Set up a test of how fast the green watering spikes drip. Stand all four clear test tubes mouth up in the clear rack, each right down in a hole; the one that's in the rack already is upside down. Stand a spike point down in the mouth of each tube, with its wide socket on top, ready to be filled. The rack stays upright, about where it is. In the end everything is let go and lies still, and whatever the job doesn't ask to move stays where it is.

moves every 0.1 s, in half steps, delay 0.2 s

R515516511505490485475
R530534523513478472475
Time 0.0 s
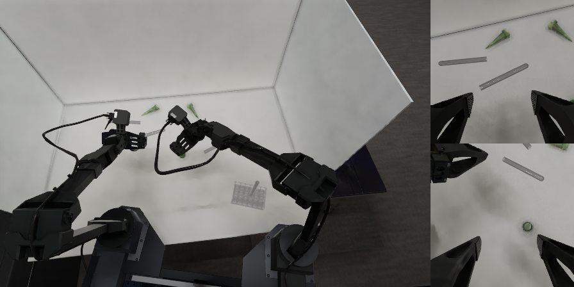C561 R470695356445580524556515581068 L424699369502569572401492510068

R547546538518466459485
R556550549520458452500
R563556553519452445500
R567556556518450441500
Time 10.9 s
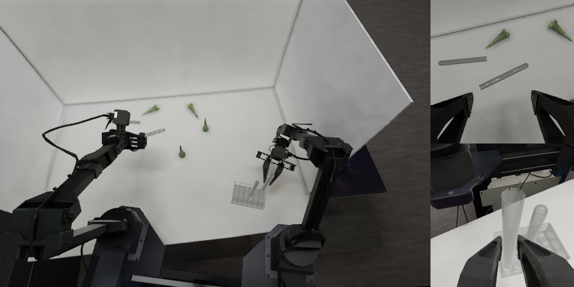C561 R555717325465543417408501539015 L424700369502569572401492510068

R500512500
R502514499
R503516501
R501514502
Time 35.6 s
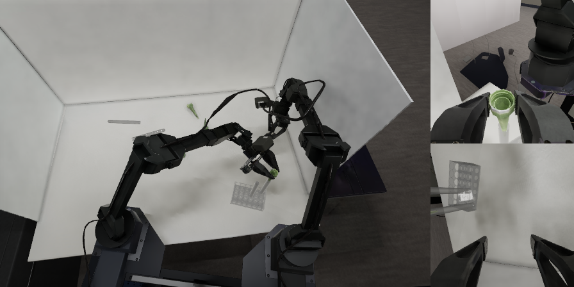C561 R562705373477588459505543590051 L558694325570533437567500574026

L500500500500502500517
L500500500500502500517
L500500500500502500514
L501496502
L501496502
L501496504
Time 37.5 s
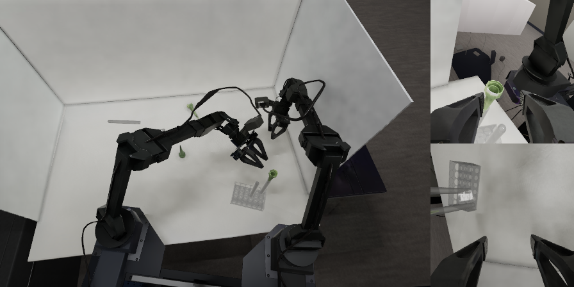C561 R562705373477588459505543590051 L546686333573529438548544576041

L476520492434468539500
L476522492434470539500
L476524492435470536500
L476524492435470536500
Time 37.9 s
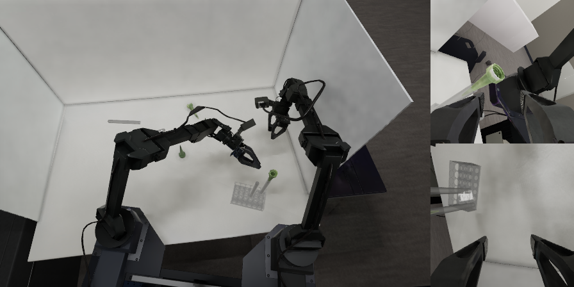C561 R562705373477588459504543590051 L542691332578523442517581555041

L477528492433470537500
L477530490432472535500
L477532492432472535500
L477538490428472536500
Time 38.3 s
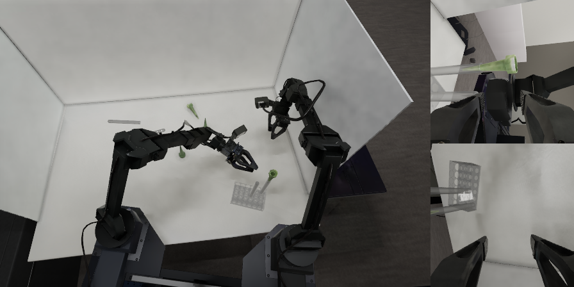C561 R562705373477588459504543590051 L539696330582520447491597523041

L479542489428472535500
L479546489428470535500
L479552489426472535500
L480552486424472536500
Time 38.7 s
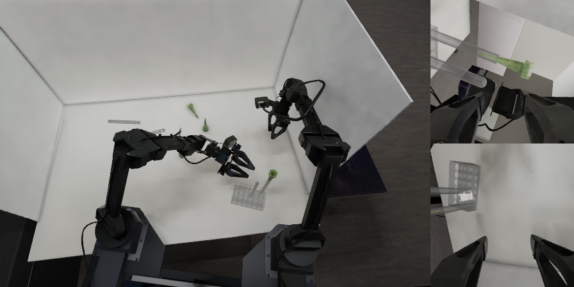C561 R562705373477588459504543590051 L537700329587516453471593477041

L482554486423472534500
L483554485424472532500
L489554483424472532500
L490556480424472532500
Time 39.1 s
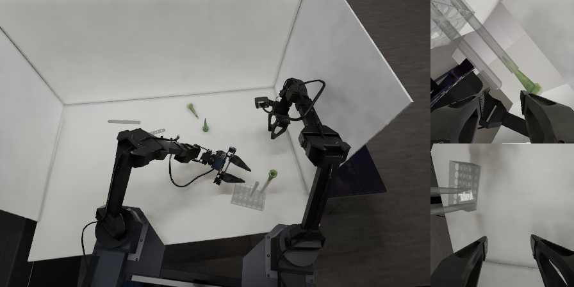C561 R562705373477588459504543590051 L534708328592515463462560430041

L499554475431476527500
L504554473437480525500
L521546470453486518500
L533542470468492512500
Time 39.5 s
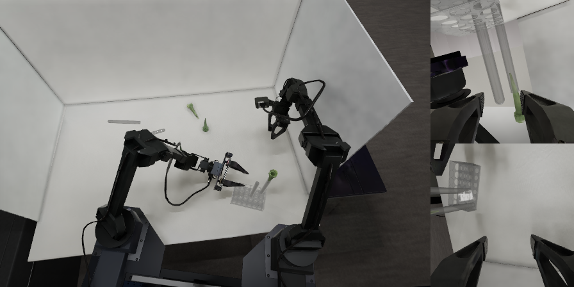C561 R562705373477588459504543590051 L535714328595516473470519407041

L524530473483496507500
L511514483493500503500
L500508494
L498508494
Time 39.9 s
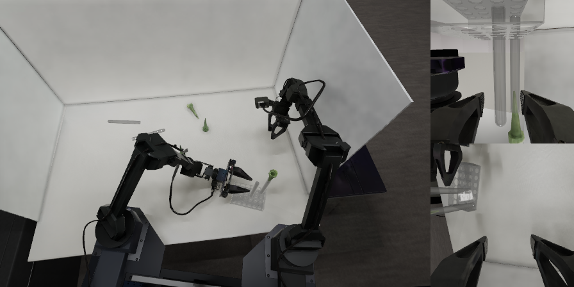C561 R562705373477588459505543590051 L539719324595517475474502403041

L497510493
L495508493
L497506493
L498506494
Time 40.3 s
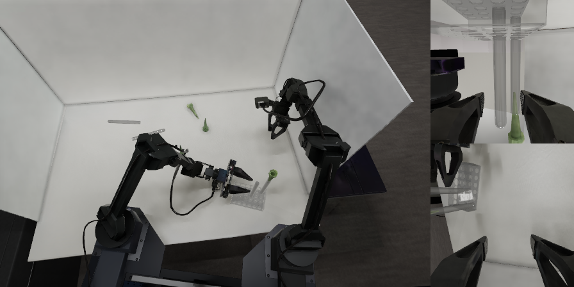C561 R562705373477588459505543590051 L540720324595517475474501403041

L498504494
L499502496
hold
hold
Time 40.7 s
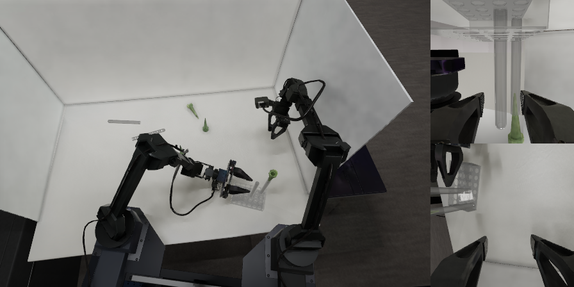C561 R562705373477588459505543590051 L540720324595517475474500403041

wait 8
L509502496
L517504493
L518502495
L521498498
L521496505
L523496504
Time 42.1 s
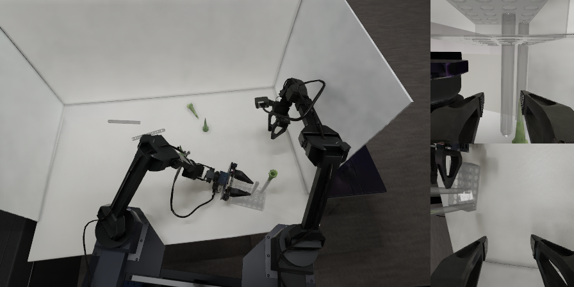C561 R562705373477588459505543590051 L541722322595518474474499404041

L519496504
L519494504
L520492507
L521492505
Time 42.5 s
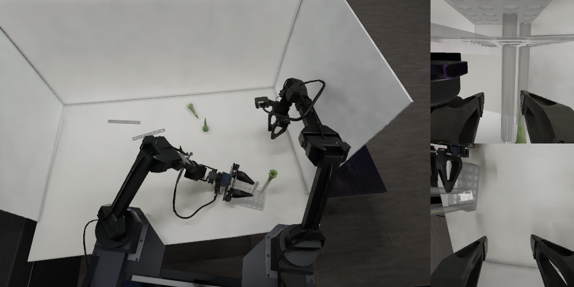C561 R562705373477588459505543590051 L543722321595518474474499404041

L519492504
L514492508
L511492506
L510492509501498497460
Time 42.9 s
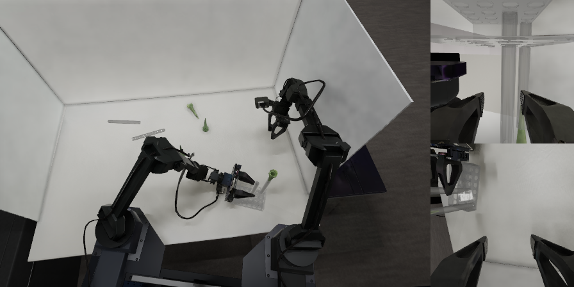C561 R562705373477588459505543590051 L544722320595519474474499404041

L509492507501498497460
L509492507501500497473
L506494504501500497486
L504496505501500497487
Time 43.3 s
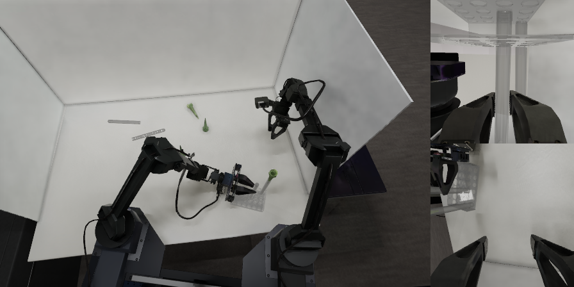C561 R562705373477588459505543590051 L545722321595518474474499403014

L503498503501500497487
L501498504
hold
hold
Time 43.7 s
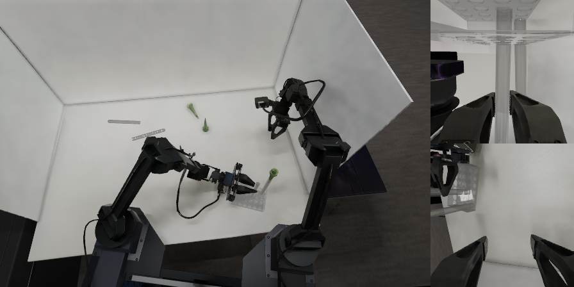C561 R562705373477588459505543590051 L546722321595517474474499403014

hold
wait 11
L500472500
L499446498
L499422498
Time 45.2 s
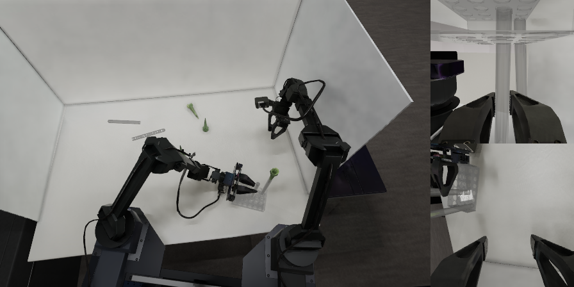C561 R562705373477588459505543590051 L546722321595517474474500404014

L497414499
L487426494512504498490
L477434496523506493490
L471456498544510485490
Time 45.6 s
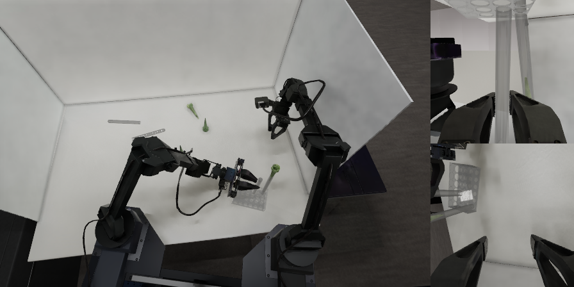C561 R562705373477588459505543590051 L546710322595517474474501404014

L470468505560512479490
L472480505569512473490
L475484508572512470490
L479488506574512469490
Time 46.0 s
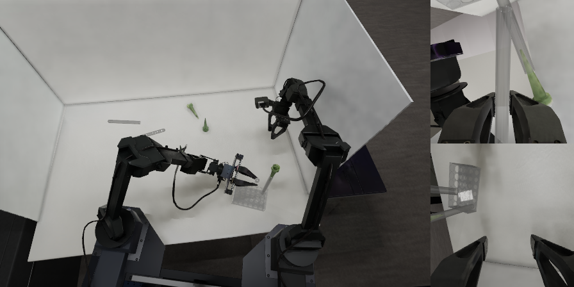C561 R562705373477588459505543590051 L543704322595515473469532410014

L479494508574510469490
L481500507571510468490
L481506507571510468490
L483508507571508468490
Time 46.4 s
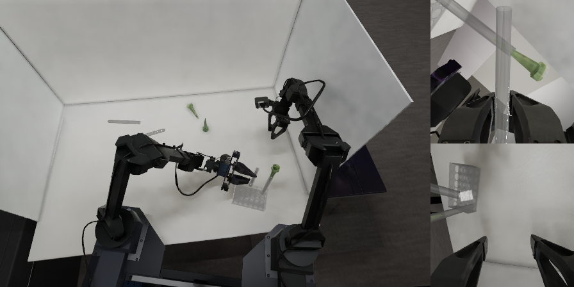C561 R562705373477588459505543590051 L540702324595508471475576439014

L487506510572508465490
L489504511572506464490
L489504511574506463490
L487504511573504461490
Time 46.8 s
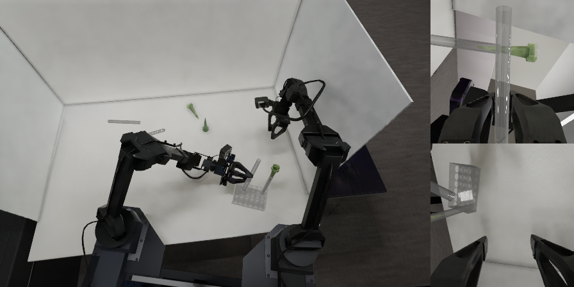C561 R562705373477588459505543590051 L538703325595502469489596476014

L487506511573504461490
L489506511573502461490
L489506511573502461490
L488510509572502459490
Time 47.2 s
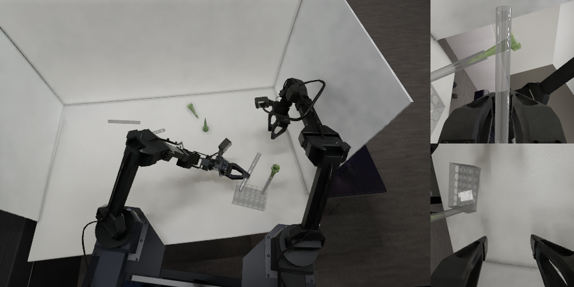C561 R562705373477588459505543590051 L536704327594494465514597522014

L487512511572502459490
L488512509572500459490
L490514506572500459490
L490518506568500461490
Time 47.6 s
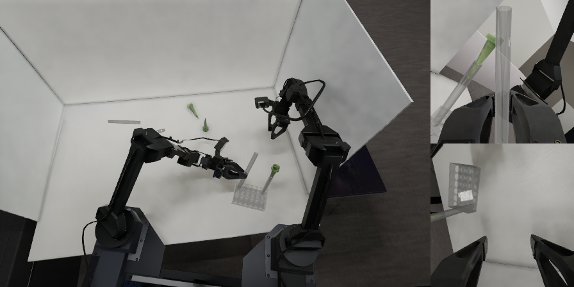C561 R562705373477588459504543590051 L534706329591487460538565565014

L490522506565500462490
L490526506555500466490
L491530505549500470490
L495542504531498481490
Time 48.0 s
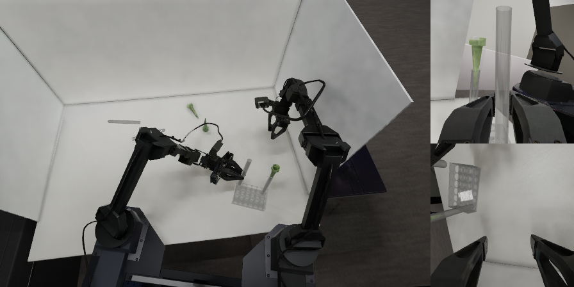C561 R562705373477588459504543590051 L532710330587483454549521585014

L497550503515500490490
L498536501
L496516501
hold
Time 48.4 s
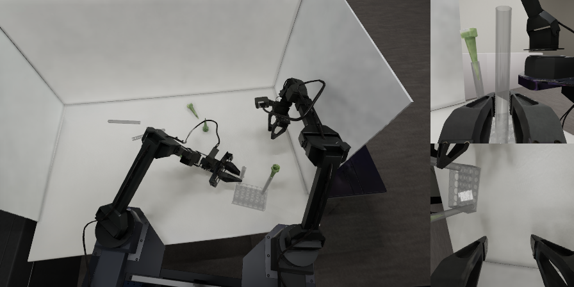C561 R562705373477588459504543590051 L532716330585482451550500587014

hold
hold
L501506502
L504510505
L506512504
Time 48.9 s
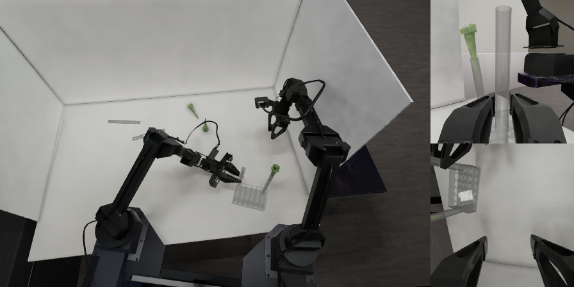C561 R562705373477588459504543590051 L531718330585482451550500586014

L504512505
L503514503
L503512503
L503510501
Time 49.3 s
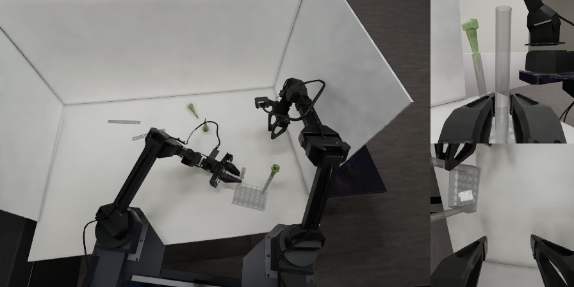C561 R562705373477588459504543590051 L532720331585482451550499587014

L500514500
L500512500
L499514498
L500514500
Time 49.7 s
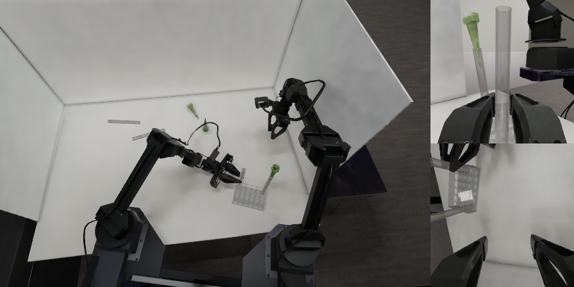C561 R562705373477588459505543590051 L532723331585482451550500587014

L500510500
L499512498
L500514500
L498512501
